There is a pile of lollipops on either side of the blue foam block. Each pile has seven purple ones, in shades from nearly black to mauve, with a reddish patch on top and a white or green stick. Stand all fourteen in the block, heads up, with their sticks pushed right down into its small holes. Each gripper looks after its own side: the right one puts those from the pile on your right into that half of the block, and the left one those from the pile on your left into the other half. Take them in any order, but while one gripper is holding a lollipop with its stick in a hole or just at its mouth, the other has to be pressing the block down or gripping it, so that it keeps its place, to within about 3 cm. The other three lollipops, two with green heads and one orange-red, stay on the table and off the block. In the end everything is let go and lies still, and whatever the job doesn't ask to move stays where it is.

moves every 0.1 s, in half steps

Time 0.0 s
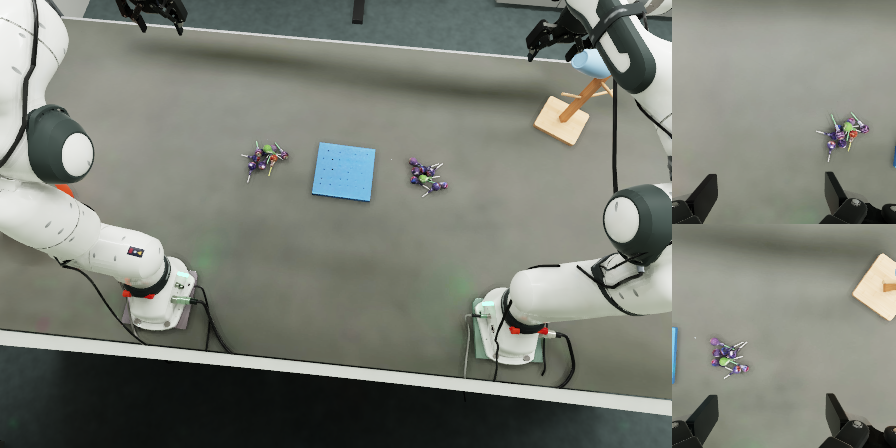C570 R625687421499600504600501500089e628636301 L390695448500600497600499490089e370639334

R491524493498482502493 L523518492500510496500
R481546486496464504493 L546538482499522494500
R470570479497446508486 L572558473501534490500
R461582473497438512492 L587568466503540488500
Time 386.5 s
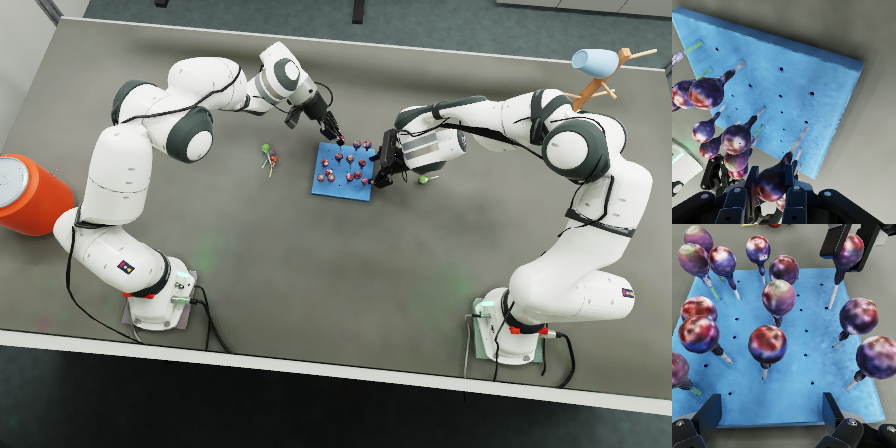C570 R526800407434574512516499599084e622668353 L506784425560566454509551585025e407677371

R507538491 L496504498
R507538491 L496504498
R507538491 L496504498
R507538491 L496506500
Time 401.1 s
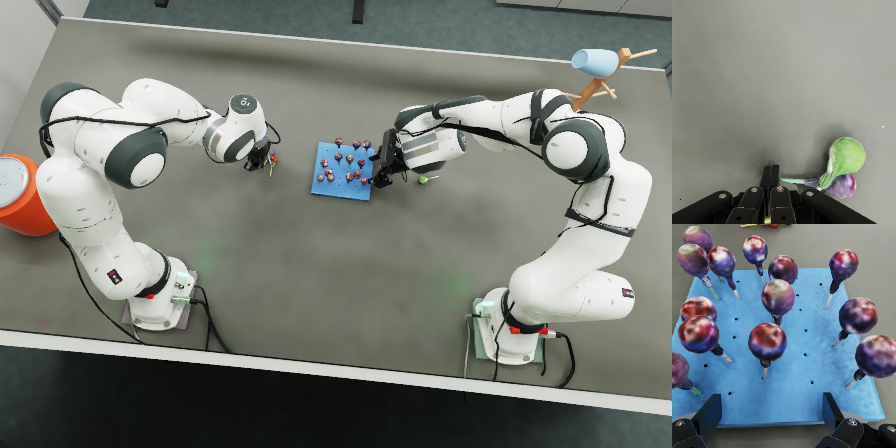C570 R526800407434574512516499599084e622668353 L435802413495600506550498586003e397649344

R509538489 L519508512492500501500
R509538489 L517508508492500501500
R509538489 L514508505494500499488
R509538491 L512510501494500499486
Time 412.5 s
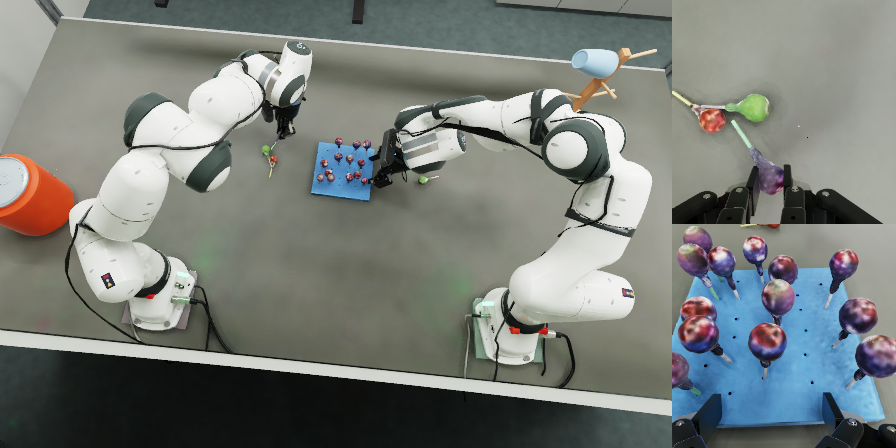C570 R526800407434574512516499599084e622668353 L453794438478596485466506594023e419670355

R509538491 L555418489468556441490
R509538489 L556418479472560432490
R509538489 L558420475475562430490
R509538489 L555428469481562427490
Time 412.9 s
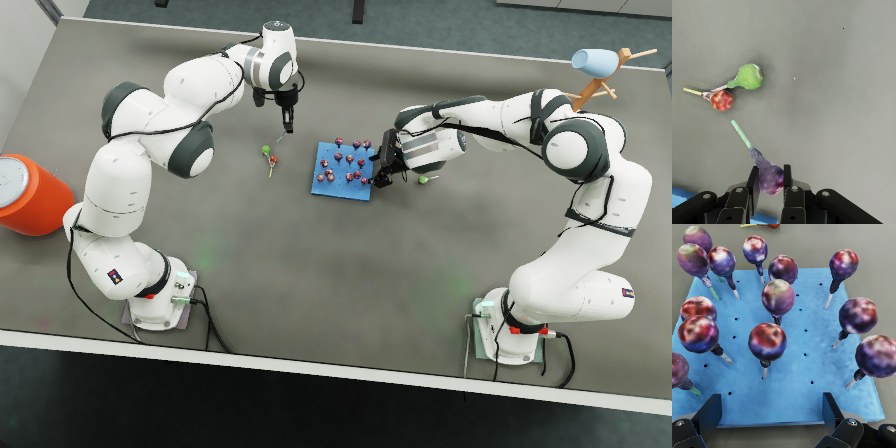C570 R526800407434574512516499599084e622668353 L462785438504597476502524597023e410666359

R509538489 L555434465485564427490
R509538489 L555440463491562425490
R509538489 L555444465495562424490
R509538489 L555446467501560422490
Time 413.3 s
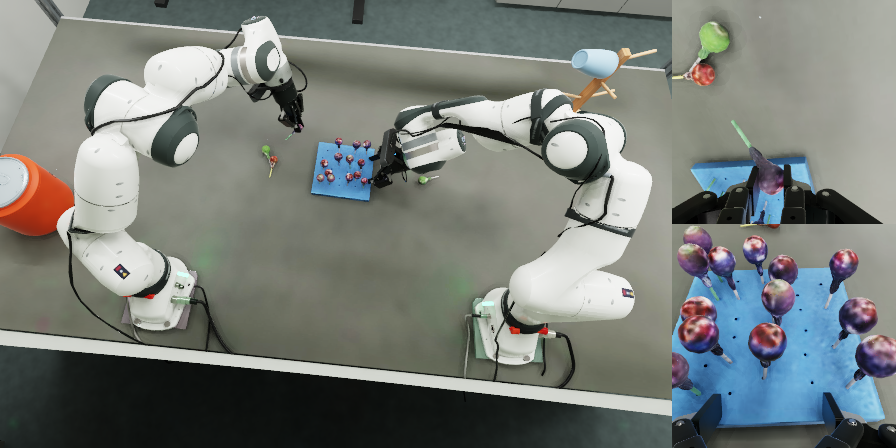C570 R526800407434574512516499599084e622668353 L471781435531589467541518589023e403664362

R509538489 L555448467505558421490
R509538489 L555452467510554419490
R509538489 L557456469514552418490
R509538491 L558462471518550418490
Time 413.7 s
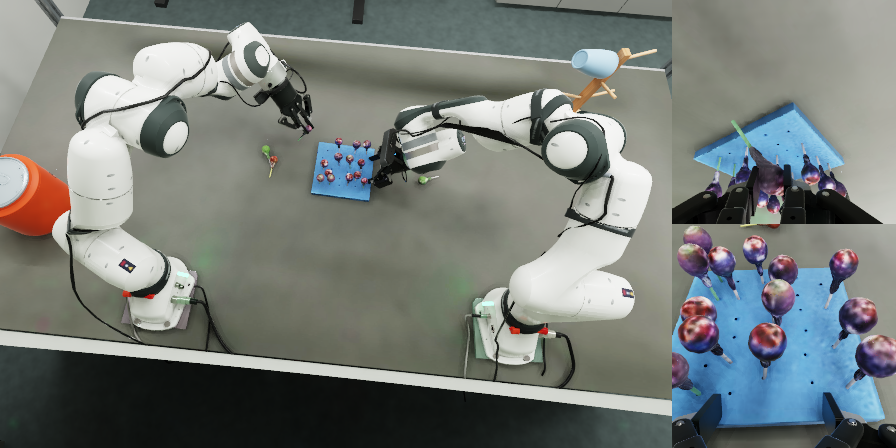C570 R526800407434574512516499599084e622668353 L479777432555574461567490574023e398664367

R509538489 L560468472522548416490
R509538489 L566478476526542415490
R509538489 L570484475528538413490
R509538489 L564498476520526434490
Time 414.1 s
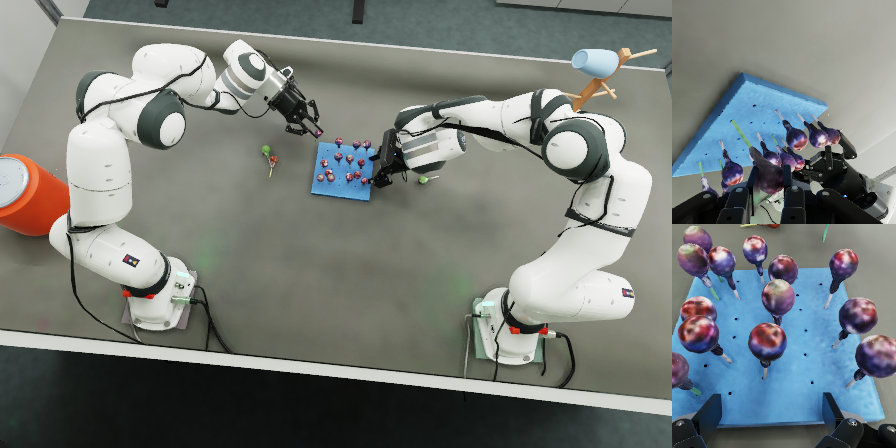C570 R526800407434574512516499599084e622668353 L488778427572554457569452555023e395669372

R509538491 L556506479510518455490
R509538489 L543502486504510476490
R509538489 L538494496501506484490
R509538489 L529478507501504488490
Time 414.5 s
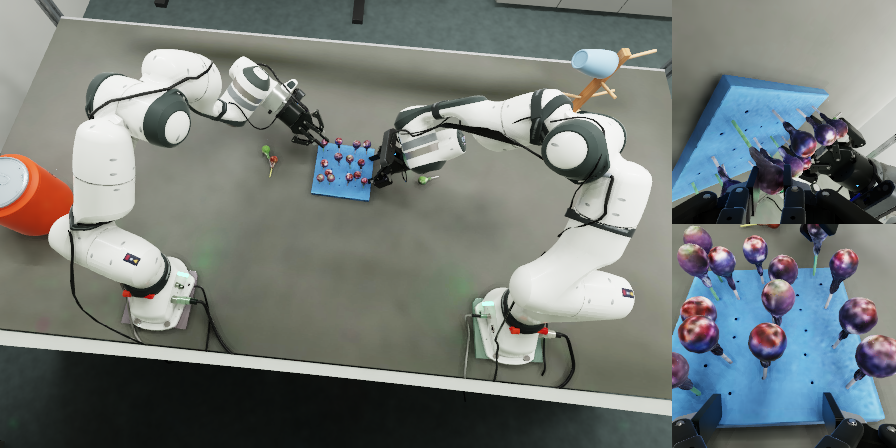C570 R526800407434574512516499599084e622668353 L492784423576547455565443549023e395673376

R509538489 L523472514499502490490
R509538489 L520468516499500492490
R509538489 L517468514499500492490
R509538489 L517468512499500492490
R509538489 L517468512499500492490
R509538489 L517468512499500492490
R509538489 L517468512499502492490
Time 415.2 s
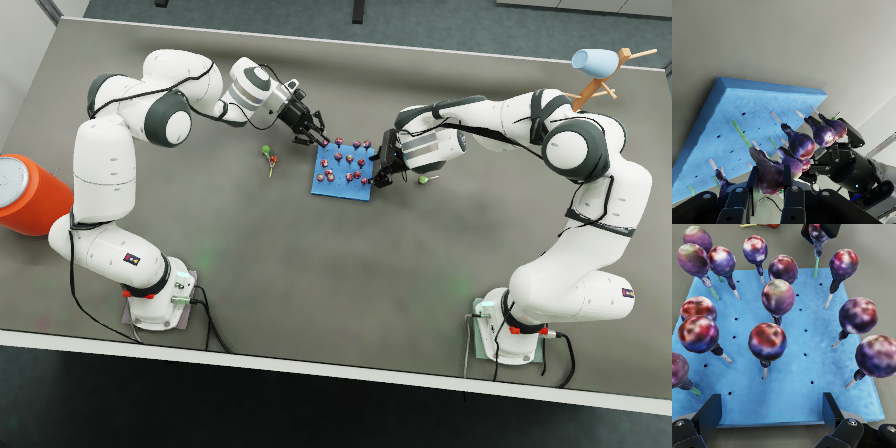C570 R526800407434574512516499599084e622668353 L493784423576547455565442549023e396674376

R509538489 L515468513499502492490
R509538489 L513472511499502494490
R509538489 L509476509497500494490
R509538489 L507480507
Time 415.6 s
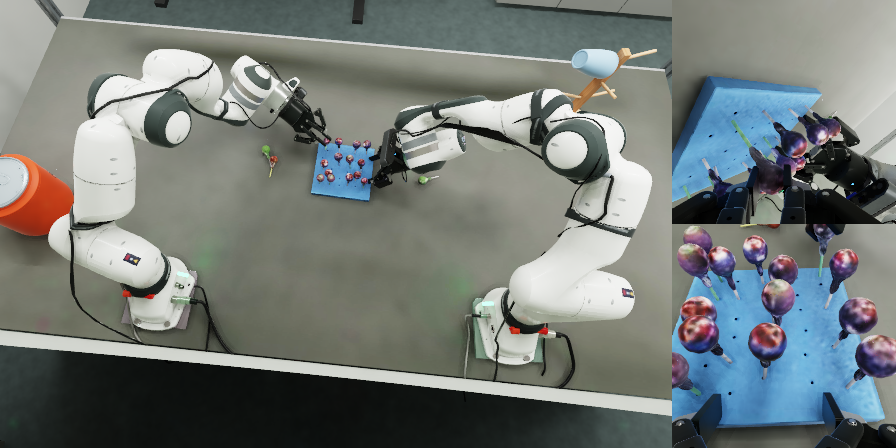C570 R526800407434574512516499599084e622668353 L494783424576547455565441549023e395674376

R509538489 L507480507
R509538489 L509480505
R509538489 L509480505
R509538489 L509478505
R509538489 L509478505
R509538489 L509478505
R509538489 L509478505
R509538489 L509478505
R509538491 L507482505
R509538489 L503486506
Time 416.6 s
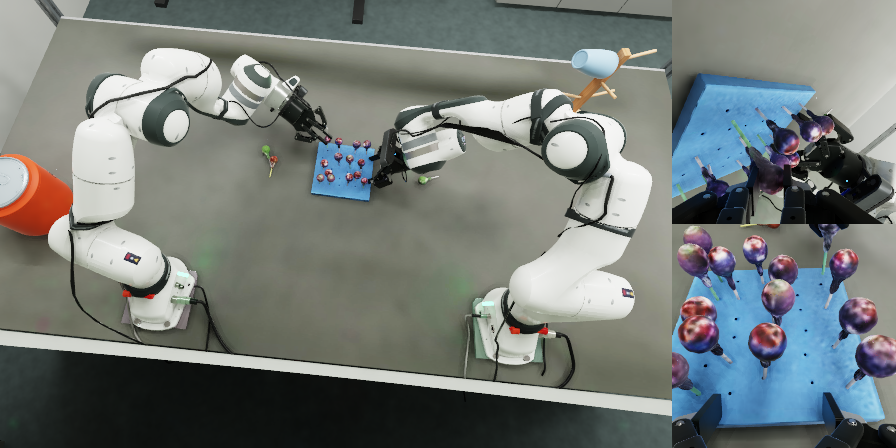C570 R526800407434574512516499599084e622668353 L495781425577545456563440549023e395674376

R509538489 L500492502
R509538489 L500496498
R509538489
R509538489 L502498496
R509538489 L502500496
R509538489 L503502494
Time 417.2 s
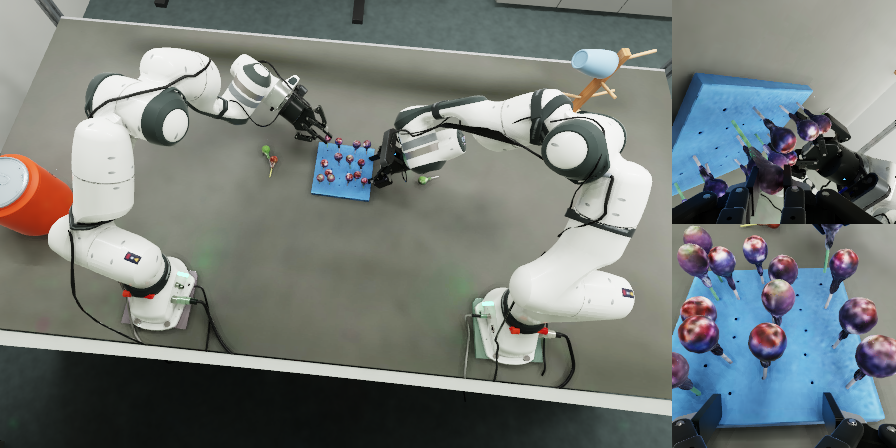C570 R526800407434574512516499599084e622668353 L495780425578545455563440549023e394674376

R509538489 L504504496
R509538491 L504506496
R509538489 L502506498
R509538489 L502506500
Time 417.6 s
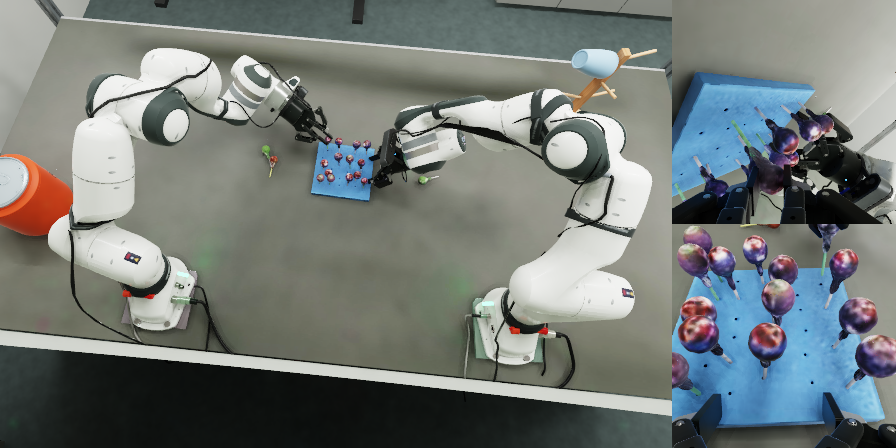C570 R526800407434574512516499599084e622668353 L495781424578544455563440549023e394674377

R509538489 L502506500
R509538489 L502506500
R509538489 L502508500
R509538489 L502508500
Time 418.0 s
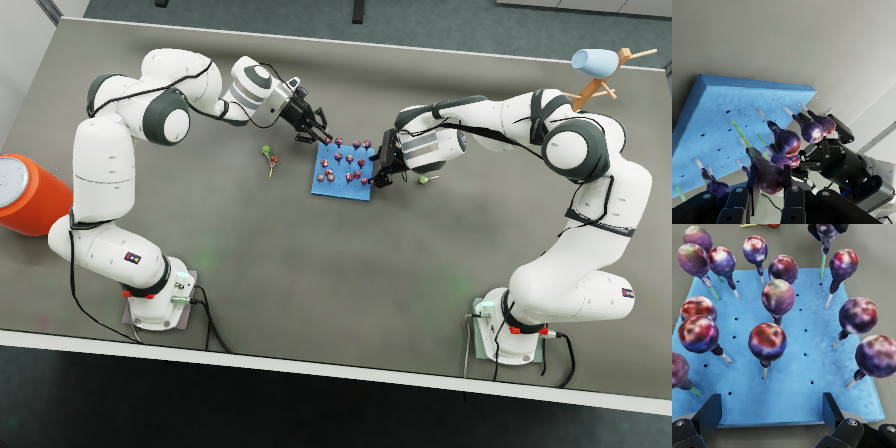C570 R526800407434574512516499599084e622668353 L495782424578544455563440550023e395675377

R509538491 L502508502
R509538489 L502508502
R509538489 L502508502
R509538489 L500508502
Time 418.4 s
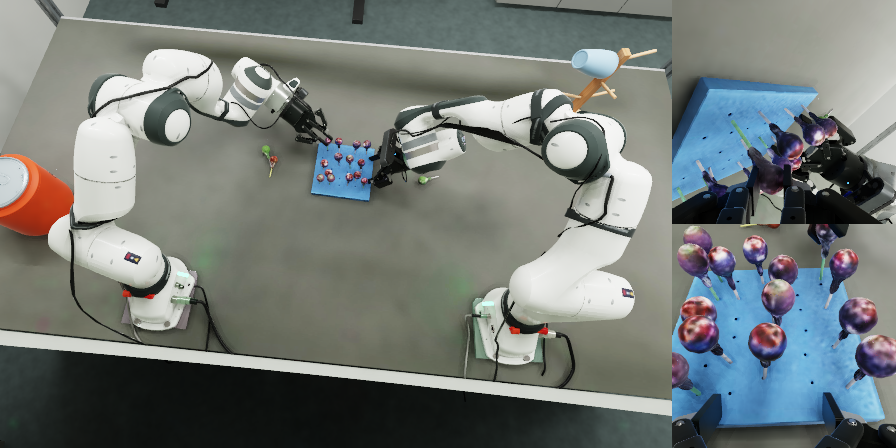C570 R526800407434574512516499599084e622668353 L495783424578544455563440550023e395676377

R509538489 L500508500
R509538489 L500508500
R509538489 L500510502
R509538489 L500510502
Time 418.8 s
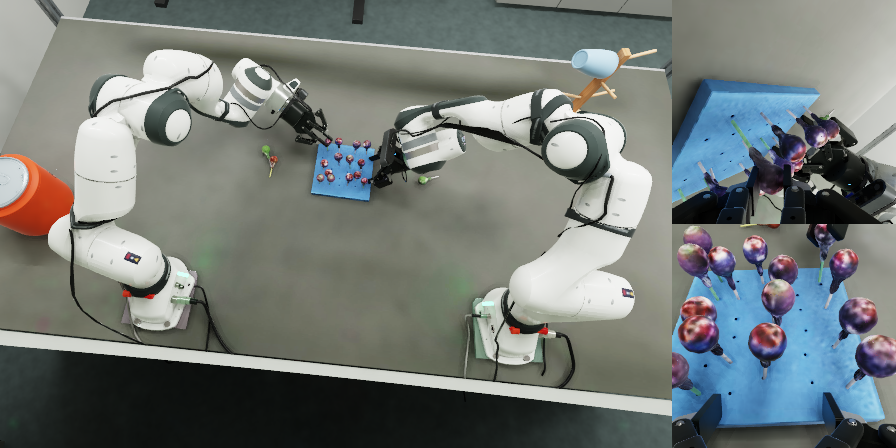C570 R526800407434574512516499599084e622668353 L495784424577544455563441550023e395676378

R509538489 L502510502
R509538491 L502508502
R509538491 L500506502
R509538489 L500504502
R509538489 L500504502
R509538491 L500504502
R509538489 L500504502
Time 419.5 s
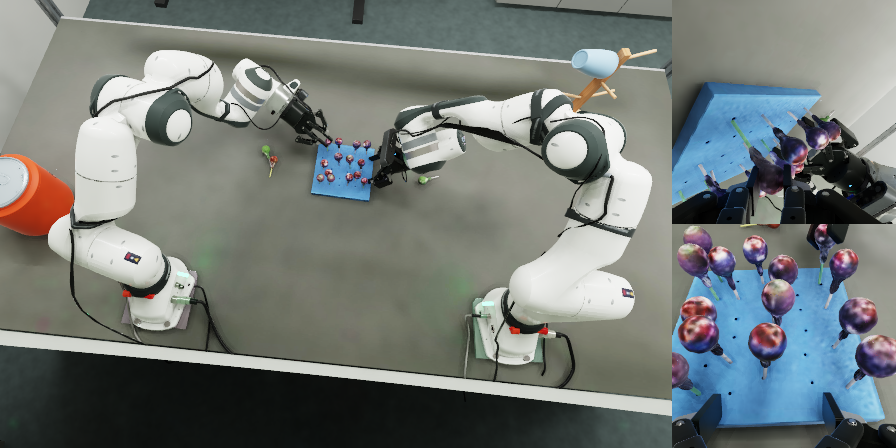C570 R526800407434574512516499599084e622668353 L495784424578544455563441550023e395677378

R509538489
R509538489
R509538489
R509538489
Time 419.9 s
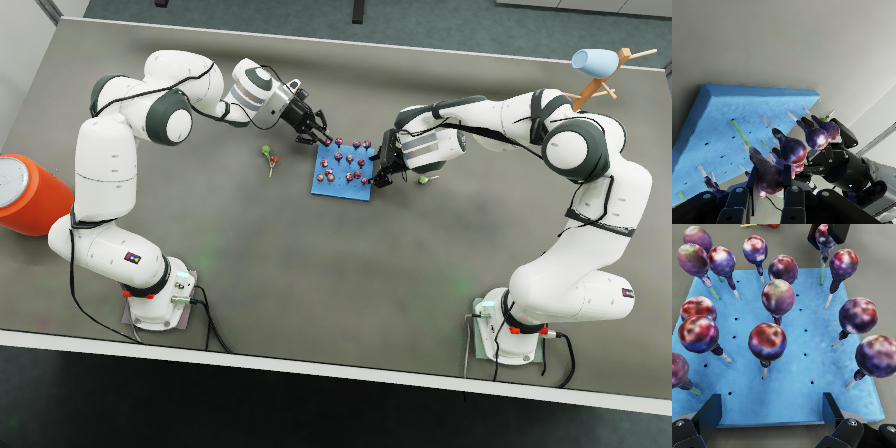C570 R526800407434574512516499599084e622668353 L495784425578544455563440550023e395677378

R509538489
R509538489 L500504500502502500490
R509538489
R509538489 L500502500504504500490
R509538489 L500500500506504499490
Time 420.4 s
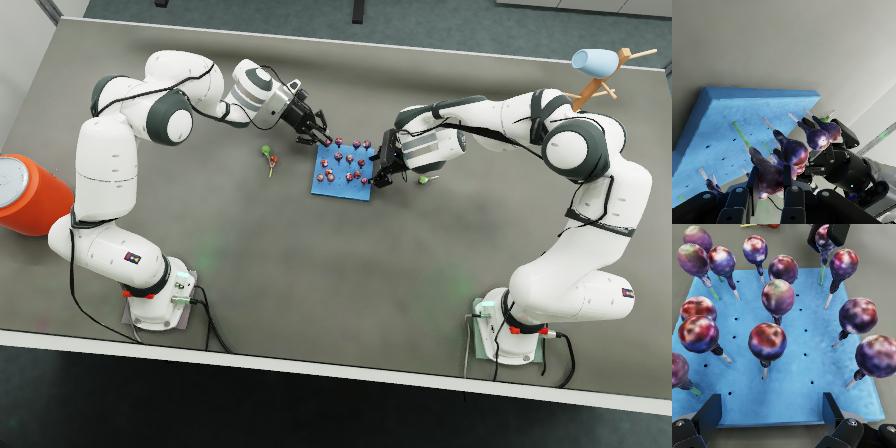C570 R526800407434574512516499599084e622668353 L495785425578544454563439549023e395677378

R509538489 L500498500506504497490
R509538489 L500498500506504497490
R509538489 L500498500506504499490
R509538489
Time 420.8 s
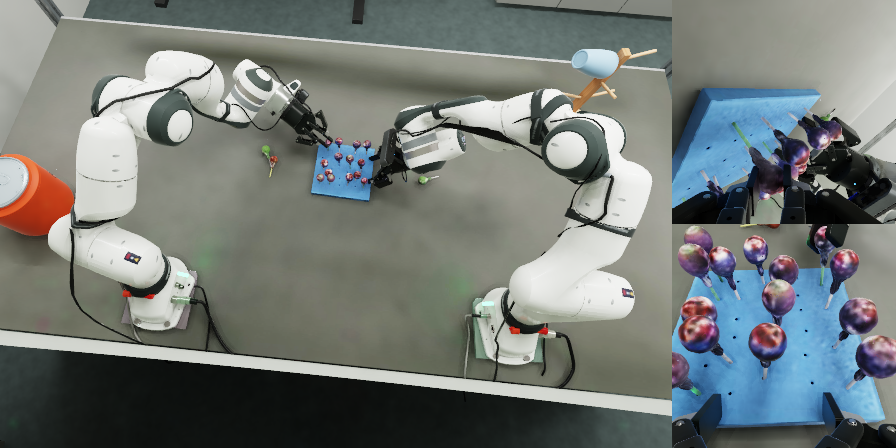C570 R526800407434574512516499599084e622668353 L495785424578544454563437546023e395677378

R509538489 L500496502
R509538489 L500496502
R509538489 L500496502
R509538489 L500496502
R509538489 L500496502
R509538489 L500496502
R509538489
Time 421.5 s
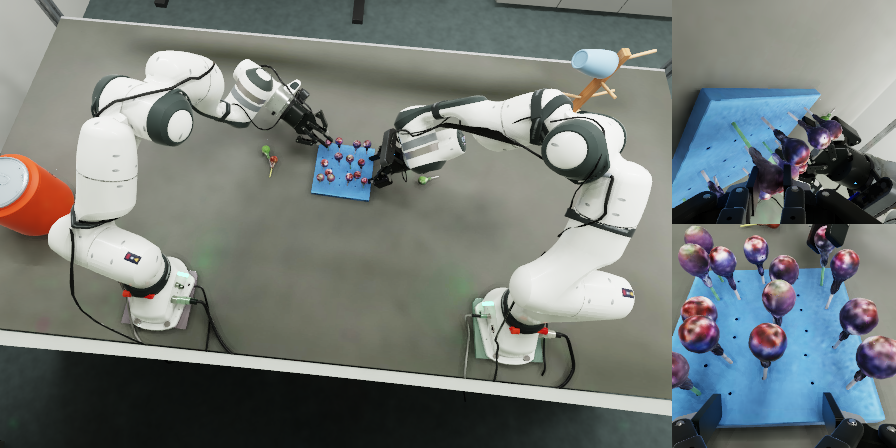C570 R526800407434574512516499599084e622668353 L495785424577544454563437545023e395677378

R509538489
R509538489
R509538489
R509538489
R509538489
R509538489 L496502502496498502490
R509538489 L495504507494496505490
R509538489 L495506509492494505490
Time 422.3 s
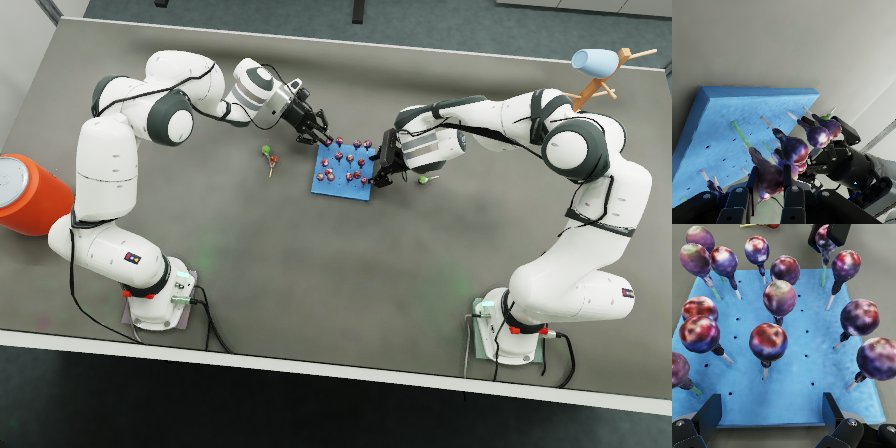C570 R526800407434574512516499599084e622668353 L495785425577544454563437545023e395677378

R509538489 L493508513490494505490
R509538489 L493512513492494505490
R509538489 L495518511494496505490
R509538489 L495522511494496503490
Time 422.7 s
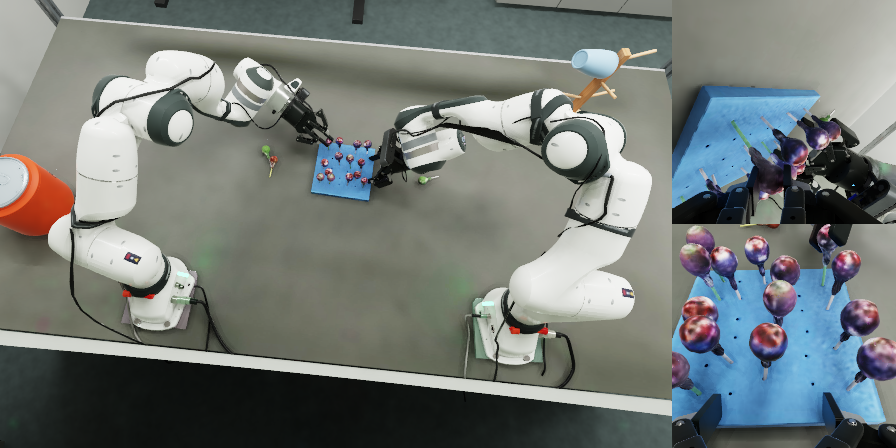C570 R526800407434574512516499599084e622668353 L495785425577544454563438547023e395678378

R509538489 L493526511494496503490
R509538489 L493526511494496503490
R509538489 L493524509496496502490
R509538489 L493520509
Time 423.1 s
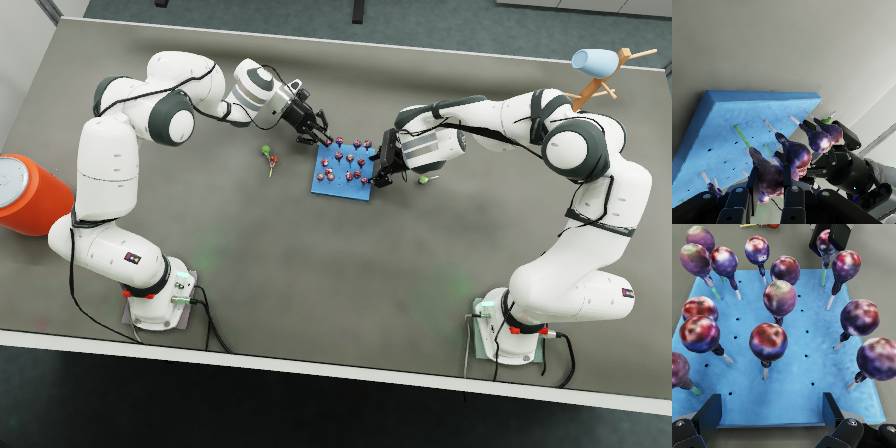C570 R526800407434574512516499599084e622668353 L496786425577544454563439547023e396679379

R509538489 L495516509
R509538489 L495516509
R509538489 L495516509
R509538489 L495516509
R509538489 L495516509
R509538489 L495518509500500500490
R509538489 L495518507504502498490
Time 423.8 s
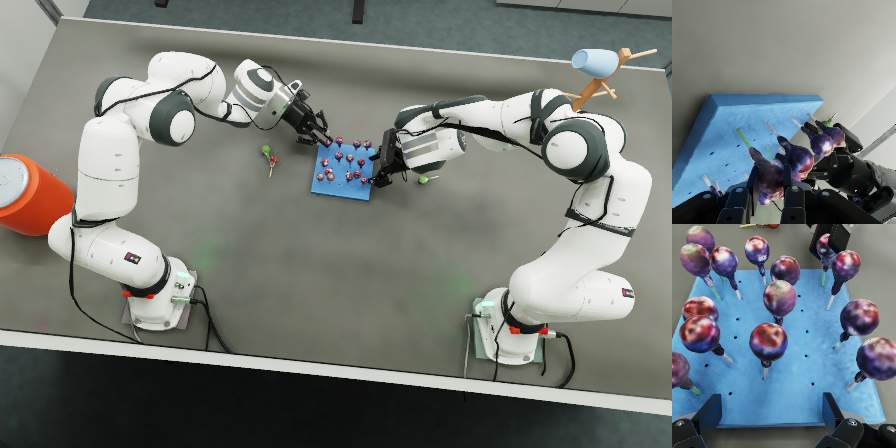C570 R526800407434574512517499599084e622668353 L495787426577544454563439548023e396679379

R509538487 L495514507496498502490
R509538487 L494510505491494507490
R509538487 L494512505494496505490
R509538487 L494514503500500500490
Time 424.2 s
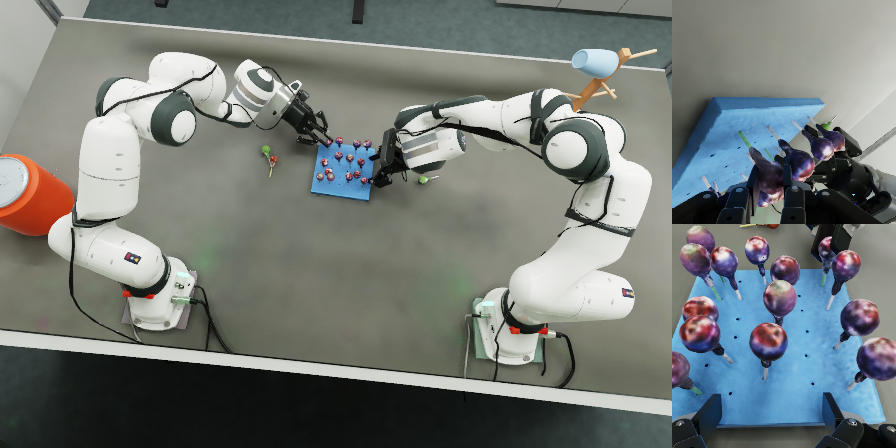C570 R526800407434574512517499599084e622668353 L496788426577544454563441550023e396680380

R509538487 L494514501
R509538487 L494514501
R509538487 L494514501
R509538487 L494514501
R509538487 L494514501
R509538487 L494514501
R509538487 L494514501
R509538487 L494514501
R509538487 L494512501504502500514
R509538487 L494508501504502500508
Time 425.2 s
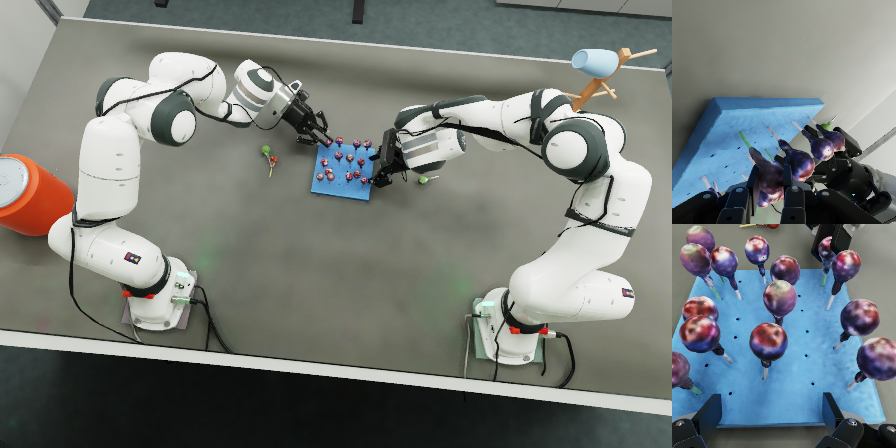C570 R526800407434574512517499599084e622668353 L495788426577544454563441550027e396680380

R509520491 L485494507504502500508
R509502493 L477478510
R518480494 L467456513
R526456494 L455438512
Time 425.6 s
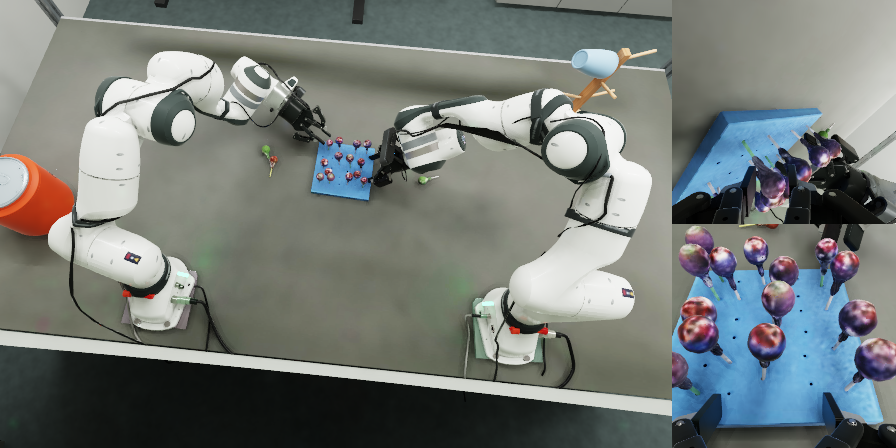C570 R526800408434574512517499599084e622667352 L492788431578546457563441550031e395679380

R543430488 L438416506503506506500
R556408479 L426400499507506513500
R576392471495498494500 L423388489510504521505
R591384465493498489500 L423382473511504527505
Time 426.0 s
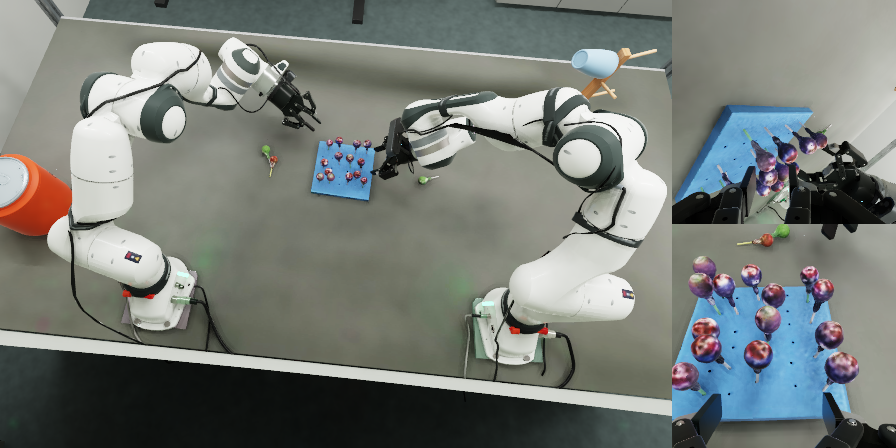C570 R531788410434574513517498599084e622658343 L483777438574553459567442546033e391673377

R599384461492498481500 L424388461511504529506
R600386456492498475500 L425398455511504531500
R598392455491498473500 L429408454513504529500
R596400455489498471500 L434418458513502529500
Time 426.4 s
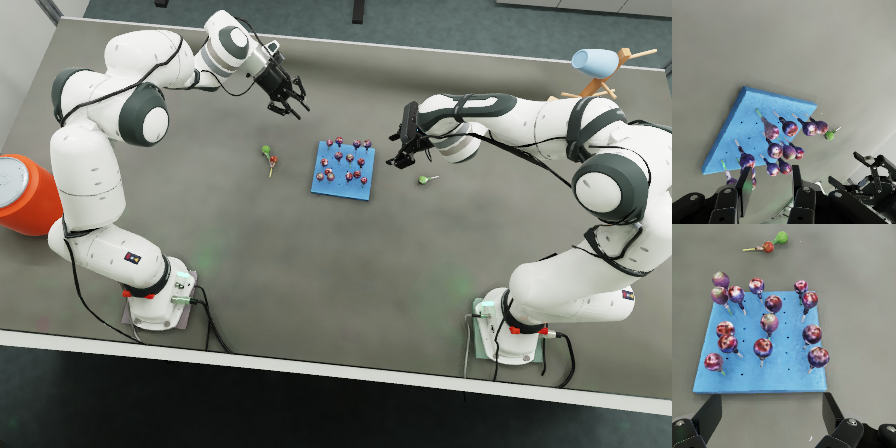C570 R541770409440579511516498599084e621644324 L474763438565566463575449541037e389661367

R595410459489500471500 L452444458508502521500
R593418461491500471500 L470470459503500514500
R573450467492500479500 L484492459501500506500
R556480471493502485500 L489504463
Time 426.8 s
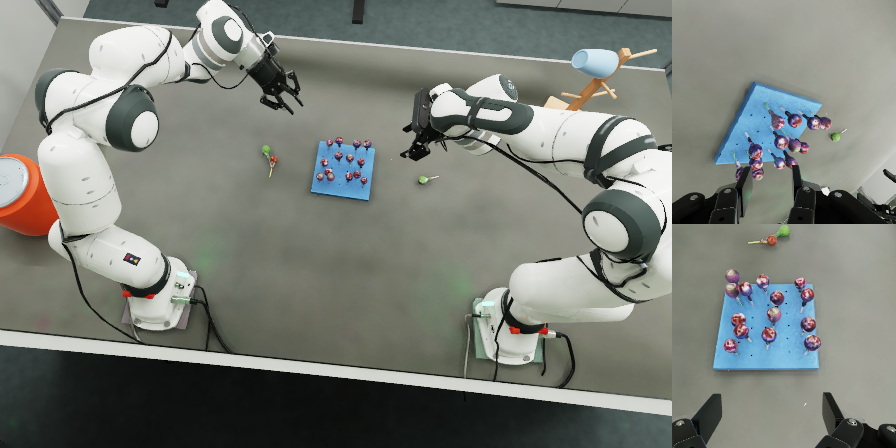C570 R549756407448585511515497599084e620638308 L470757437562571465578452540037e387655362

R542504474493502489500 L491506465
R534518477491500491500 L493500469
R530520481491500491500 L495498468
R527516483491500493500 L495496470
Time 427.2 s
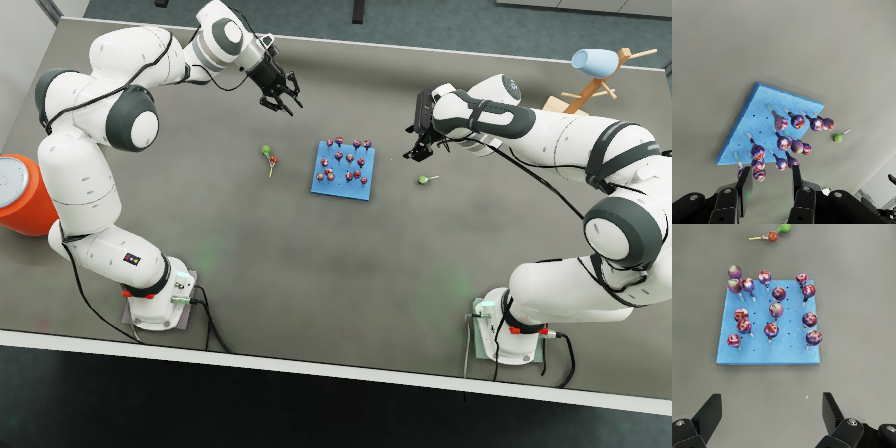C570 R550756406449585511515497599084e619638305 L470758437561571465578452540037e387655362

R527514485491500493500 L495496470
R525514486491502493500 L495496470
R525514486491502493500 L495496470
R525514486491500493500 L495496470
R525514486493500493500 L495496472
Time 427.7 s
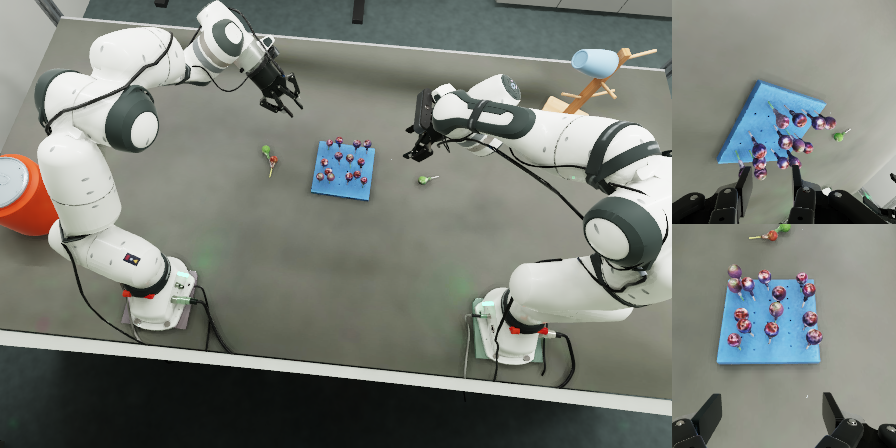C570 R551756406449585510515497599084e619638305 L470758435561571465578453540037e387655361

R525514486493500493500 L494494478
R525512486493500493500 L495494486
R525512486491500493500 L495496494
R525512486491500493500
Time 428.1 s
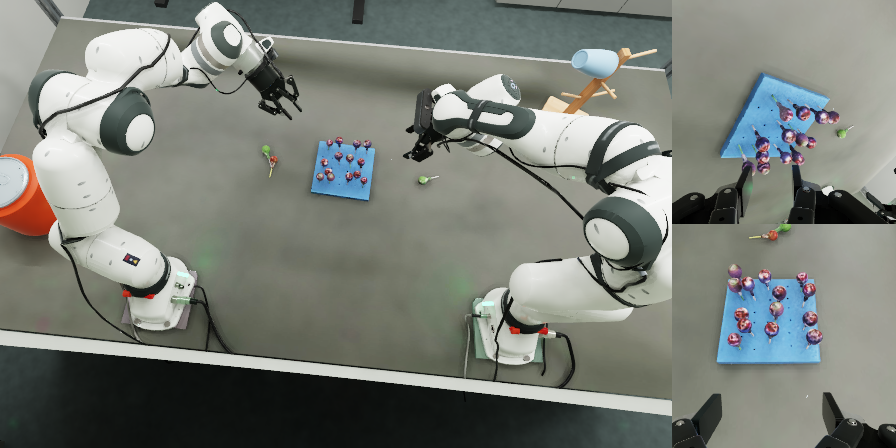C570 R551756405449586510515497599084e619638305 L469757433561571465579453540037e387653359

R525512486491500493500
R525512488493502495500 L502504504
R525512488493502495500 L502504504
R525512488493502495500 L502504504
R525512488493502495500 L502504504
R525512488493502495500 L502504504
R525512488493502495500 L502504504
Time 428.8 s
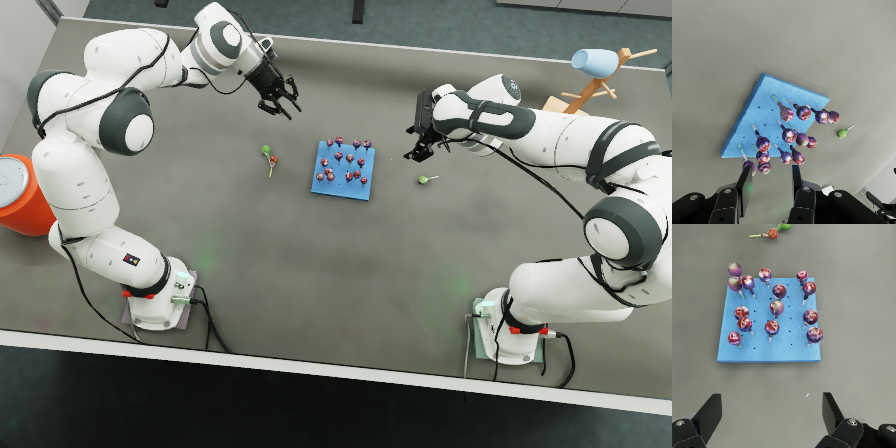C570 R551756405450586510516498599084e619638305 L469757433561571465579453540037e386653359

R521510488493500495500 L502504504
R515506491495500494500 L502504504
R507500493 L502504504
R501498494 L502502504
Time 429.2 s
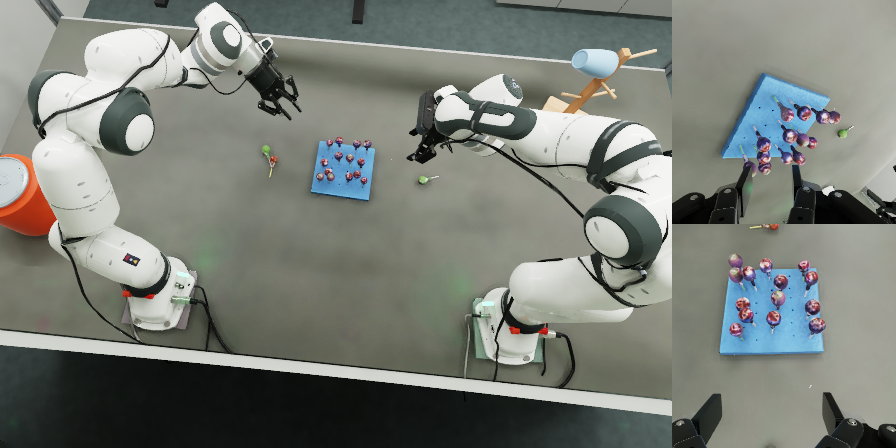C570 R554758405451587508516500599084e620638305 L468757433561571465579453540037e386653359

R501498494 L502500504
R499498494 L502498504
R499498494 L502498504
R499498494 L502496504
R499498494 L502498504
R499498494 L502498504
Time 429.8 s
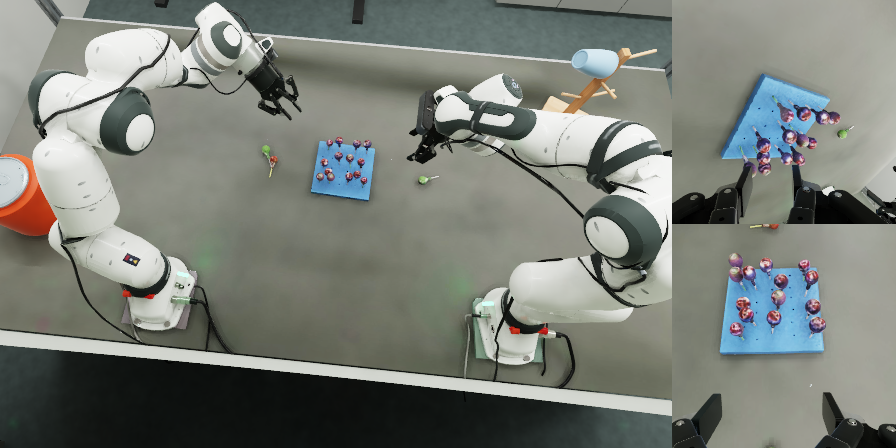C570 R554758404451587508516500599084e620638305 L469757433561571465579453540037e387653359

R499498494
R500498496
R500498496
hold
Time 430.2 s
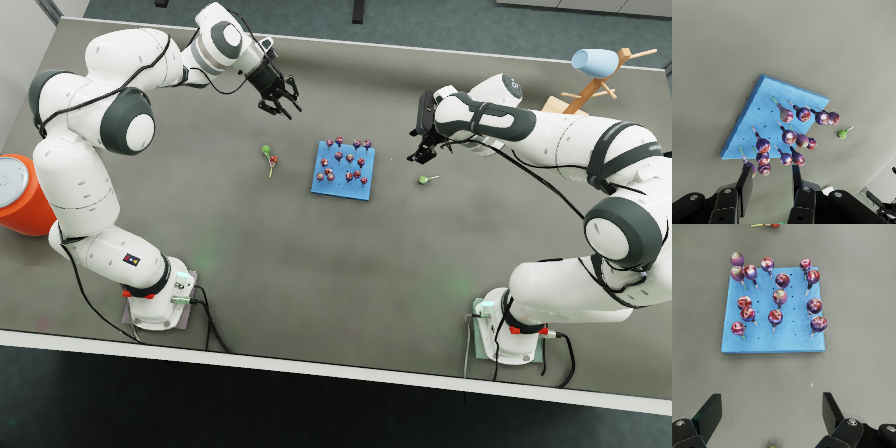C570 R554758404452587508516500599084e619638305 L469757433561571465579453540037e387653359

hold
hold
hold
hold
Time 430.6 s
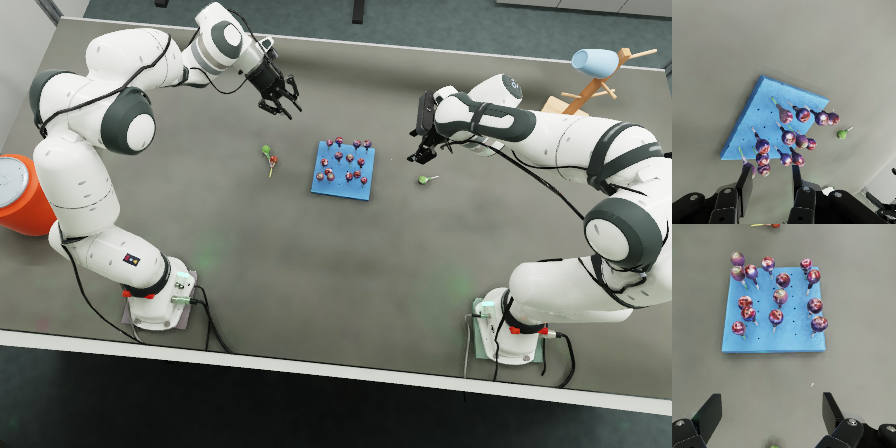C570 R554758404452587508516500599084e619638304 L469757433561571465579453540037e387653359

done
